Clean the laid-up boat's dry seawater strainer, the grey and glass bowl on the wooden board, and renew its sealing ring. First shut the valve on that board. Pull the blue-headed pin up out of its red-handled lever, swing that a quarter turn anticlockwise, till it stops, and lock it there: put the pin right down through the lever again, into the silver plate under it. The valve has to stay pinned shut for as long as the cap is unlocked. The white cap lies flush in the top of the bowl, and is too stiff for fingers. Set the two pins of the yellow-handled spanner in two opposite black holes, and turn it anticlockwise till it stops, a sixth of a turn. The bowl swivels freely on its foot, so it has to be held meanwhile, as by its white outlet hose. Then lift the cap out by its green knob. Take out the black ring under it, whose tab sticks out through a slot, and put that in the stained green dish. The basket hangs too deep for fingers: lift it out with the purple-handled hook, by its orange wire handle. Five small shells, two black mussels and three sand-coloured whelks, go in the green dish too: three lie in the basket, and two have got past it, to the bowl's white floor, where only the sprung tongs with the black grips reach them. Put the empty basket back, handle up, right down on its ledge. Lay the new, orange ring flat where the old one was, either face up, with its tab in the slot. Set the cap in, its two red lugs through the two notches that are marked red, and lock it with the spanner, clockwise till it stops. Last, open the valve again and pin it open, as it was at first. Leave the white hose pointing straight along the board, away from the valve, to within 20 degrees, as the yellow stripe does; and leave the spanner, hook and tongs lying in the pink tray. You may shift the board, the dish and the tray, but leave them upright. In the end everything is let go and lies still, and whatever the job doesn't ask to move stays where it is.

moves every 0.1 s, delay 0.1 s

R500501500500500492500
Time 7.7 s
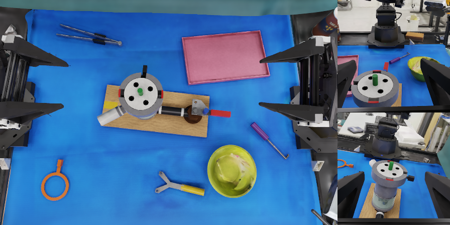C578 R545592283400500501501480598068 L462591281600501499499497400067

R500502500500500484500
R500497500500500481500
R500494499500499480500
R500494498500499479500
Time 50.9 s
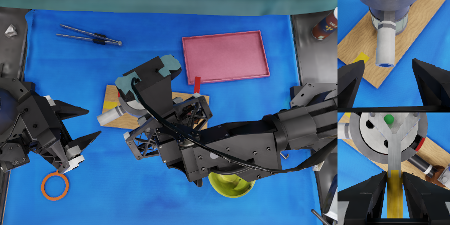C578 R499617274477587544586498551016 L464628272563567540553501415050

L510508514500504502500
L507505511
L506506508
L506507506
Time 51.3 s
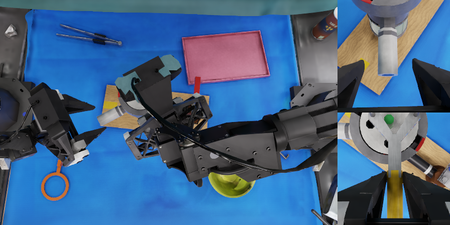C578 R499617274477587544586498551016 L467629275564568536549501413050

L506509506
L506509507
L506509506
L506507505
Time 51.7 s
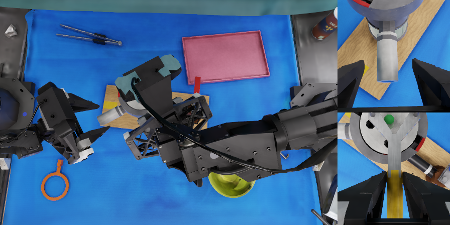C578 R499617274476587544586498551016 L469631276564568536548501412050

L504505504500499500500
L503502503500499499500
L502502502
L501502503
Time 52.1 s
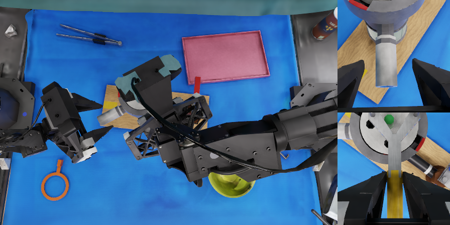C578 R499617274476587544586498551016 L470632276565567536548500412050

L501502502
L500503503
L500502503
L501501502
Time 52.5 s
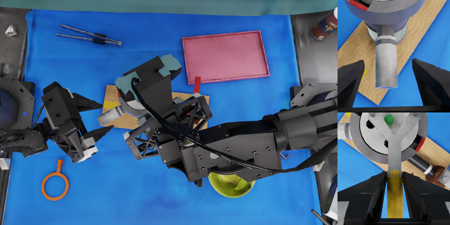C578 R499617274476587544586498551016 L470632276565567536548500412050

L500501501499500500460
L500500500500500500460
L500500500500500500465
L500499500500500500484
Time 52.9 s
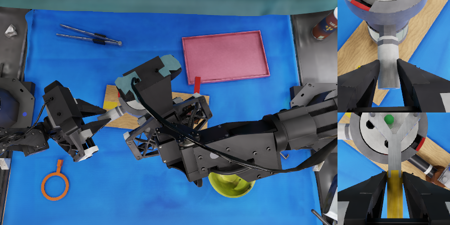C578 R499617274476587544586498551016 L470632277565567536548500413014

L500502500500500501491
L500502500
L500502500
L500502500
L499503500
L500502500
L499503500
L500502500
L500502500
L500502500
L500502500
L500502500
L499503500
L500502500
L500502500
L499503500
L499503500
L499502500
L500502500
L499503500
L499503500500500501540
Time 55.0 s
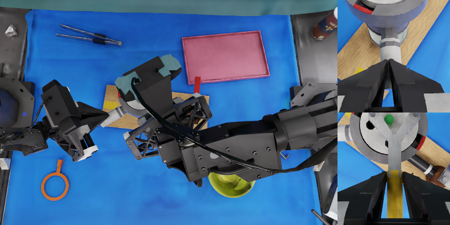C578 R499617274476587544586498551016 L470632277565567536549500413000

L500502500500500500540
L500502500500500501538
L500500500500500500518
L500499500500500500506
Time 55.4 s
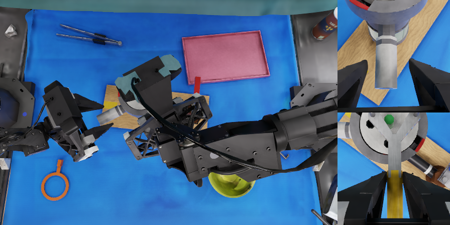C578 R499617274476587544586498551016 L470633277564568536549500413045

hold
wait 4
L492487491498499498500
L483475483497498496500
L484479482499498498500
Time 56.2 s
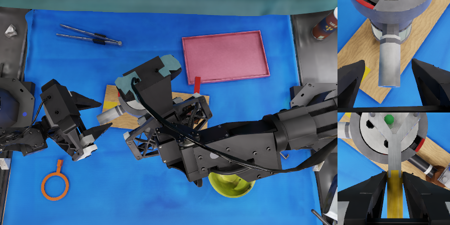C578 R499617274476587544586498551016 L468631277564568537551500414048

L489489486500498500500
L493498493501496502500
L497499494
L499499495
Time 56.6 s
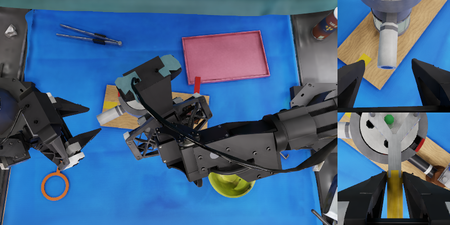C578 R499617274476587544586498551016 L464628273562568540553501415048

L501499495
L501499496
L502499496
L502499496
L501499496
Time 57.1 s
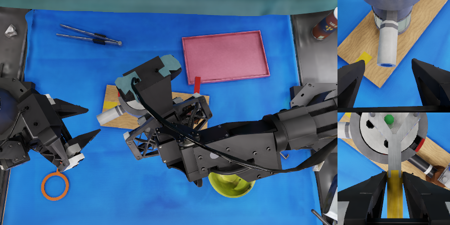C578 R499617274476587544586498551016 L464628273561568541554502416048

L501499497
hold
hold
hold
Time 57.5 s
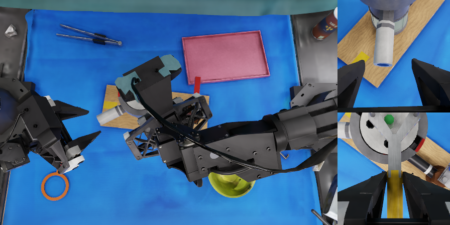C578 R499617274476587544586498551016 L464627272562568540554501416048

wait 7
L505503507500504499500
L508505511500506499500
L508508515500507500500
L506509515501504501500
L505510511
